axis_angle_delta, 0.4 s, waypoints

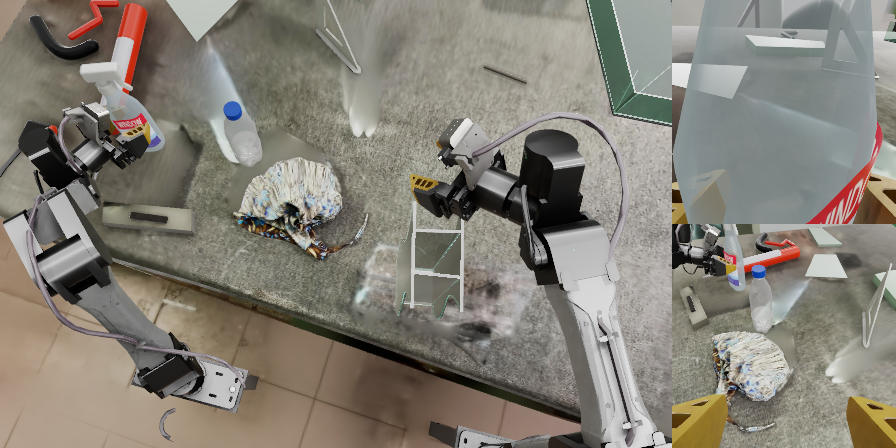R 381 -24 358, 38 82 -43, 92 -40 5, 60. L 450 554 104, 90 -41 -13, -40 -91 10, 59. Camera 52 34 1051, 29 7 -96, 24 -97 0

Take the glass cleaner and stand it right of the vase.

right position: 0.0 0.0 0.0; rotation: -0.27 0.56 -0.79 0.1; gripper: 6.1
left position: 0.5 0.1 10.2; rotation: 0.70 -0.71 -0.10 9.9; gripper: 1.9
